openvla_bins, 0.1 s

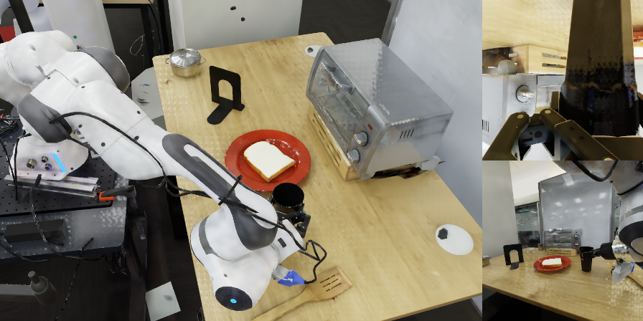R 115 104 1007, 37 -41 83, -92 -28 27, 73. Camera 902, -1 -69 -73

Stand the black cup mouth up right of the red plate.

128 128 128 128 128 128 254
